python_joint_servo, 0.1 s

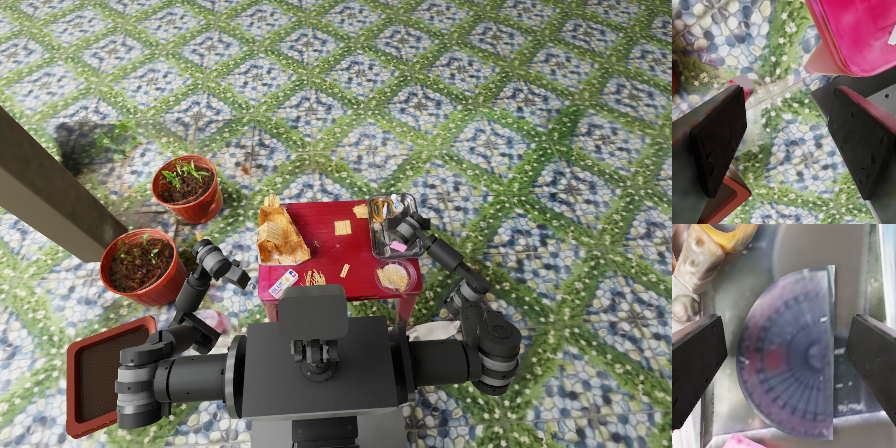R joints 147 -77 28 61 35 -72 -133, 579 -336 23, 41 -3 -91, -7 -100 0, 65. L joints -111 -89 128 -121 -17 132 -18, 357 300 102, 7 -4 -100, -50 -86 0, 44. Camera -115 -25 1266, 51 -3 -86, -6 -100 0
right.servo_j([2.560, -1.349, 0.488, 1.058, 0.615, -1.256, -2.318])
right.gripper.move(0.065)
left.servo_j([-1.943, -1.560, 2.232, -2.110, -0.301, 2.302, -0.321])
left.gripper.move(0.044)

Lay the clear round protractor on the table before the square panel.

right.servo_j([2.554, -1.361, 0.502, 1.045, 0.604, -1.258, -2.329])
